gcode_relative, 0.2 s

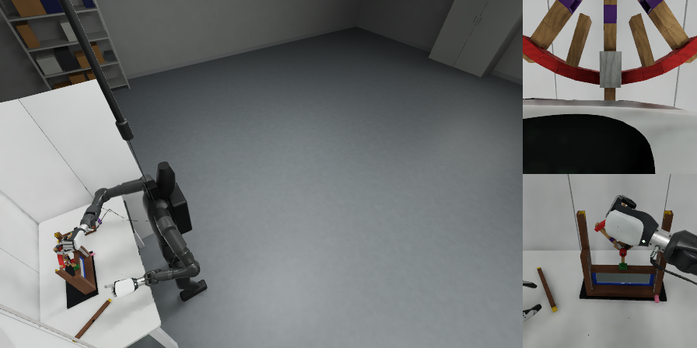R 580 9 358, 99 -3 -13, 3 100 -1, 11, tips -57 137 171, -52 170 165, -41 122 106, -58 127 97, -85 124 93. L 404 265 171, 65 -61 -44, 69 25 68, 47, tips -5 118 188, -5 186 181, 5 124 115, 24 130 113, 45 130 116. Camera -29 1224 1692, -37 -59 -72, -84 53 0

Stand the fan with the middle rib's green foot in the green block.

T1 G91 G1 X0.1 Y-0.7 Z-0.1 A0.0 B0.0 C0.0 S0.0
T2 G91 G1 X0.0 Y0.0 Z0.0 A0.0 B0.0 C0.0 S50.4
